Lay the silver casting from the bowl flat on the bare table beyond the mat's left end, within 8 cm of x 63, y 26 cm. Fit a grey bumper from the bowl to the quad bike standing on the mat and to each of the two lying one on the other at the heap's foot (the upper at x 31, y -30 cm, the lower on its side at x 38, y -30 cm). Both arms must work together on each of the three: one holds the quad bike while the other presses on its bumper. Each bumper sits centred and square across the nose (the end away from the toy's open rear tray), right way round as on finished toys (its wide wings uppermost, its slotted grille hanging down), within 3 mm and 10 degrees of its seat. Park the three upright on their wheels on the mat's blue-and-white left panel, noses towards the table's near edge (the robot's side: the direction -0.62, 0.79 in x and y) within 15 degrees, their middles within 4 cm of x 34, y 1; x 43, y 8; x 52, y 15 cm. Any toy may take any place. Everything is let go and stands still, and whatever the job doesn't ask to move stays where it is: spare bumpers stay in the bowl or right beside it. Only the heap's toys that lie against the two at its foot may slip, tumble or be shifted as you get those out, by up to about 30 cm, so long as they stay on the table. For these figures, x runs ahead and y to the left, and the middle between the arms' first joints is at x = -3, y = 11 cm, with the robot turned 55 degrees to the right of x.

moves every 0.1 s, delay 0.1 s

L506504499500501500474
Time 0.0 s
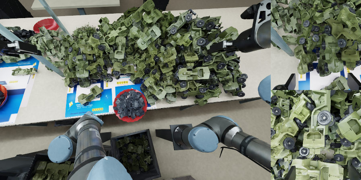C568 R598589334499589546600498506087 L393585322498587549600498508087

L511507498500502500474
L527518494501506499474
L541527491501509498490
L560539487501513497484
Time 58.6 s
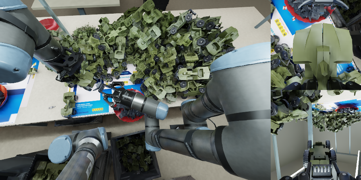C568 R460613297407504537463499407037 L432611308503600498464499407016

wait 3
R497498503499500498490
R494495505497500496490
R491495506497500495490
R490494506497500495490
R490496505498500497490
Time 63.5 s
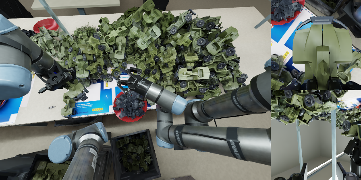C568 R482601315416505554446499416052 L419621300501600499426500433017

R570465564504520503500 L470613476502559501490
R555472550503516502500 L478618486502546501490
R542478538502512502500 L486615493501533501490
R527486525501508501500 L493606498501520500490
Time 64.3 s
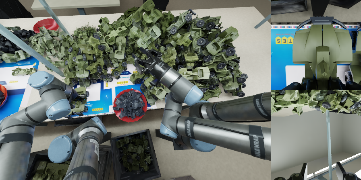C568 R504590335430500571429500430052 L410669294500600501401500488017

L502538500
L501527499
L501521499
L501514499
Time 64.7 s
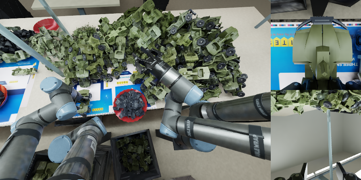C568 R504590336430500572428500430052 L410679295500600501401500488017

L501509499
L501506500500500500525
L501504500500500500525
L500502500500500500525
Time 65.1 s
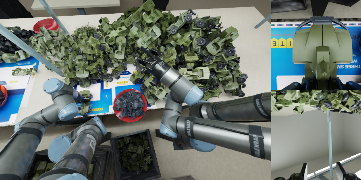C568 R504590336430500572428500430052 L410682294500600501401500488016

L500501500500500500525
L500500500500500500523
L500499500500500500508
hold
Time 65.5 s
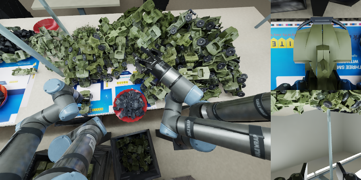C568 R504590336430500572428500430052 L410682294500600501401500488041

hold
L500492500
L500485500
L499471501
L499459501
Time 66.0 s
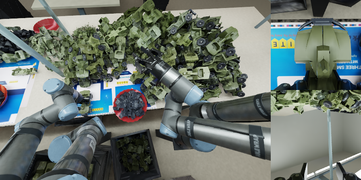C568 R504590336430500572428500430052 L410681294500600501401500488042

L500438501
L502421500
L528422497503508504475
L553429495505516508475
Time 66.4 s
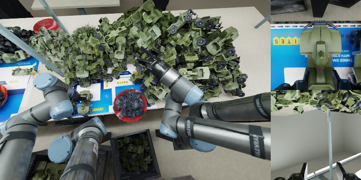C568 R504590336430500572428500430052 L411668295500600501401500489042

L581449492508524513475
L600466490510530516490
L612478489512534518484
L619485489513536519500
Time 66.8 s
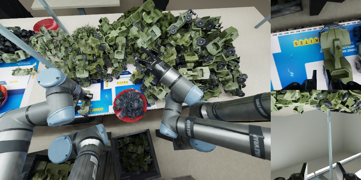C568 R504590336430500572428500430052 L427654293491599507401490506018

L622490488513536519500
L625492488514537519500
L610507489512532517500
L596520490511528514500
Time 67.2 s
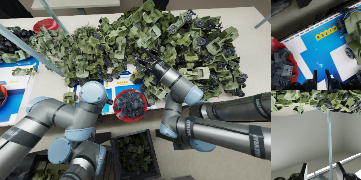C568 R504590336430500572428500430052 L456652291479595521410473533017

L567528493507519509500
L543532495505512506500
L524525497503506503500
L511517499501503501500
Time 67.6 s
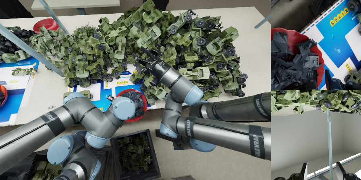C568 R504590336430500572428500430052 L474657290475591532420462547017

L505511499
L502506500
L501503500
L501502499
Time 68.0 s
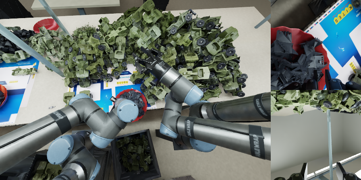C568 R504590336430500572428500430052 L476660289475591533421461548017

hold
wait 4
L497503502501501497500
L495507504501502494500
L490517508502505486500
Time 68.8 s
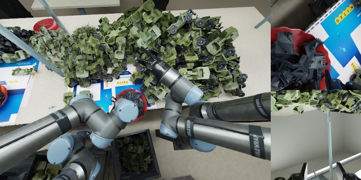C568 R504590336430500572428500430052 L476661289476591533421462548017

L486526512503507479500
L486530513503507478500
L487530514503507479500
L491527512502505485500
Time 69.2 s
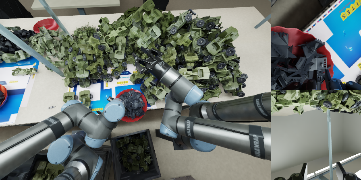C568 R504590336430500572428500430052 L473667291490593535419473552017

L494524511502503491500
L496521509501502495500
L498519508
L499514506
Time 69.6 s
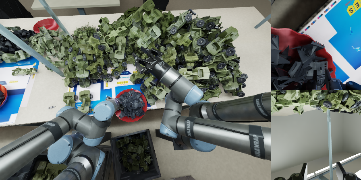C568 R504590336430500572428500430052 L471673294501593536418480554017

L499509504
L500505503500500500483
L500502502500500500483
L500501501500500500483
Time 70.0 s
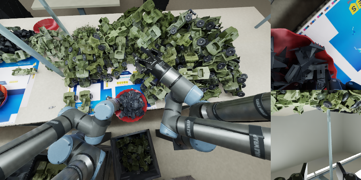C568 R504590336430500572428500430052 L471675295502593536418480554017

hold
L499500501500500500492
hold
hold
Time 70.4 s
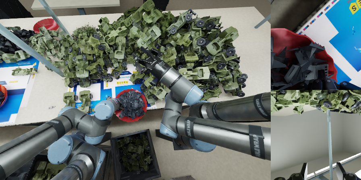C568 R504590336430500572428500430052 L471676295502593536418480554002

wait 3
L500495498
L500490497
L500481497
L501472497
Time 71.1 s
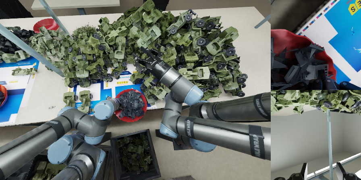C568 R504590336430500572428500430052 L471675295501593536418480554002

L501455498
L501441498
L499422498496500493498
L497408498491500487498
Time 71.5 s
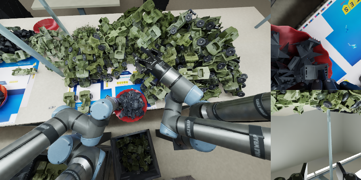C568 R504590336430500572428500430052 L471666294502593536418481555002

L493412499482501474498
L490420499474502464498
R496503494500498500500 L488432500468502456498
R492506489500497500500 L487439502465502451498
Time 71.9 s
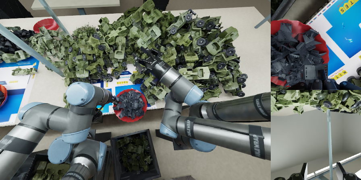C568 R504590336430500572428500430052 L469647294518596521418503557002

R480515474500492500500 L488443505464501448498
R469523460500489500500 L487445507464500446498
R456533443500484500500 L486446509463499446498
R446540429500480500500 L484447510463499446498
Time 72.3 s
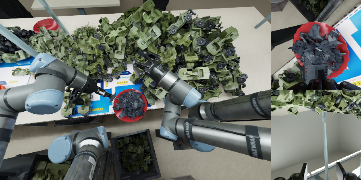C568 R500593330427500568432500427052 L466634293556583491430552549002

R439545419500477500500 L483448511463500446498
R435548413500476499500 L482448511462500447498
R438546417500477499500 L483453511465501451498
R442544422500479499500 L483457510468501456498
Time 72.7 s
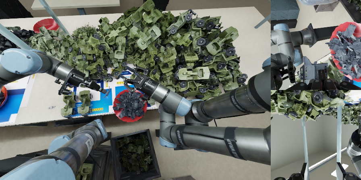C568 R486603312416500554446500416052 L463623295585544470463589526002

R454535438500483500500 L486466509475500466498
R465527451500486500500 L489475507481500474498
R477518468500491500500 L492484505488500483498
R486510481500495500500 L495491503493500490498
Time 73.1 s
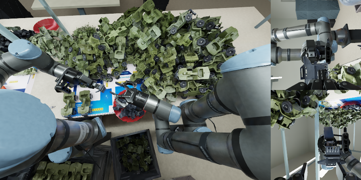C568 R474612296408500540460500408052 L459614297593508464493600505002

R493505490 L497495502496500495498
R496502495 L498497501
R498501498 L499499501
hold
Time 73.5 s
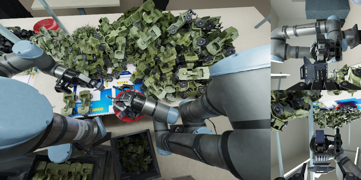C568 R471614293407500537463500407052 L459612297593500464500600500002

hold
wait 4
R496500502
R490499504499500499500
R481499507498501497500
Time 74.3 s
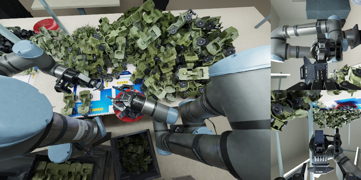C568 R471614293407500537463500407052 L458612297593500463500600500002

R473498510497501496500
R473498511497501496500
R475498510497501497500
R479499509
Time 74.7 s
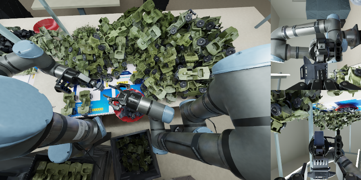C568 R465614294408503538462500407052 L458612297593500463500600500002

R482500508
R488500506
R492501504
R496501502
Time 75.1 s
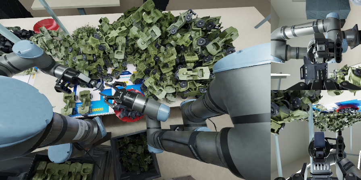C568 R461613296408505538462499408052 L458612297593500463500600500002

R498501501
R499501501500500500460
R499501501500500500460
R499501500500500500460
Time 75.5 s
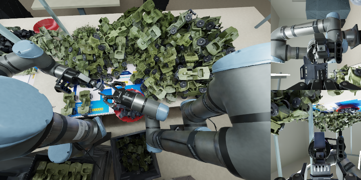C568 R460613297408505538462499408052 L458612297593500463500600500002

hold
R500500500500500500460
R500500500500500500463
R500500500500500500463
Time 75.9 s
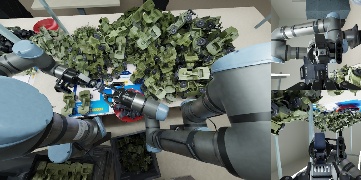C568 R460613297408505538462499408037 L458612297593500463500600500002

R500500500500500500463 L500500500500500500523
L499500500500500500523
L499500500500500500523
L499500500500500500523
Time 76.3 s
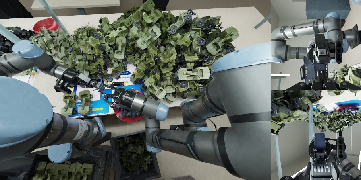C568 R460613297408505538462499408037 L458612297593500463500600500006

L494499503500500500515
L488499505
L475499512501501501500
L463499519501501502500
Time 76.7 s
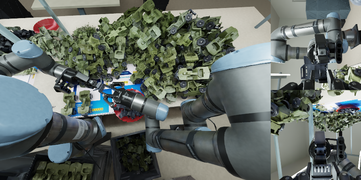C568 R460614297408505538462499408037 L457612298593500463500600500025

L465497534506504516500
L471495547511507530500
L483493558516510544500
L493491565520512553500
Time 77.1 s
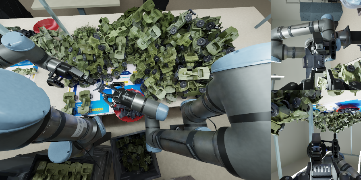C568 R460614297408505538462499408037 L449612305591512461489599504025

L506492573523513558500
L516494580524514560500
R500499500504500498490 L531502588524514560500
R500499500508499497490 L544509595524513558500
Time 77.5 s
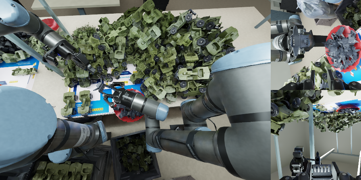C568 R460613297408505538461499408037 L449611321569558456447581523025

R500499500519499492490 L556519598523512553500
R500499500529498487490 L565526598521511549500
R501498501543498482490 L569536595520510544500
R501498502554497477490 L570545592518509541500
